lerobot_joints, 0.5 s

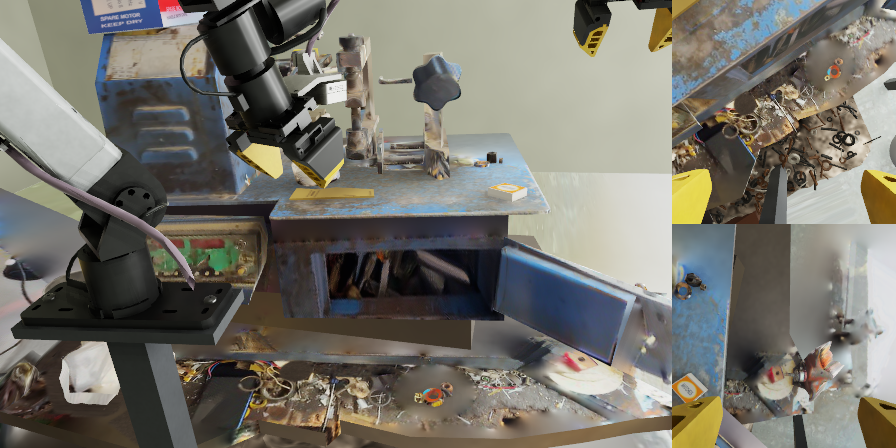R joints 14 91 80 -54 4 8, 371 -231 451, 44 5 -90, 9 -100 -1, 70. L joints -44 59 37 -47 -4 -10, 168 168 358, 31 -20 -93, -53 -85 0, 76. Camera -409 4 545, 90 19 -40, 17 -98 -9
{"right_j1.pos": 13.6, "right_j2.pos": 90.7, "right_j3.pos": 80.0, "right_j4.pos": -53.6, "right_j5.pos": 3.6, "right_j6.pos": 7.5, "right_grip.pos": 75, "left_j1.pos": -43.8, "left_j2.pos": 58.7, "left_j3.pos": 37.2, "left_j4.pos": -47.4, "left_j5.pos": -3.9, "left_j6.pos": -10.5, "left_grip.pos": 81}

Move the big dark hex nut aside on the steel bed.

{"right_j1.pos": 17.6, "right_j2.pos": 97.6, "right_j3.pos": 80.8, "right_j4.pos": -47.1, "right_j5.pos": 5.7, "right_j6.pos": 10.1, "right_grip.pos": 63, "left_j1.pos": -49.3, "left_j2.pos": 69.4, "left_j3.pos": 27.8, "left_j4.pos": -26.5, "left_j5.pos": -3.5, "left_j6.pos": -9.6, "left_grip.pos": 75}
